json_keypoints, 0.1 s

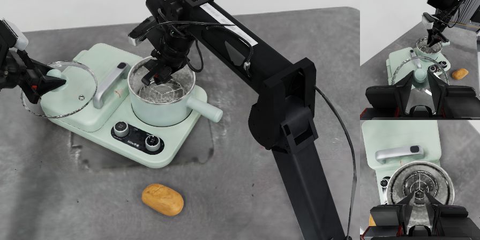R 455 -35 141, 22 25 -94, 74 -68 -1, 21. L 396 178 228, 40 -71 -58, -86 -51 2, 30. Camera -152 -9 763, 61 -7 -79, -11 -99 0
{"right": {"points": [429.0, -65.6, 253.6, 439.9, -21.1, 140.8, 470.2, -49.0, 140.2]}, "left": {"points": [347.5, 262.7, 298.0, 374.0, 165.1, 228.6, 417.4, 190.8, 227.4]}}

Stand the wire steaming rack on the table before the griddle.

{"right": {"points": [441.4, -51.4, 218.5, 451.8, -10.4, 104.4, 481.2, -38.0, 104.3]}, "left": {"points": [347.4, 262.6, 298.3, 387.0, 172.8, 228.5, 404.2, 183.0, 228.1]}}
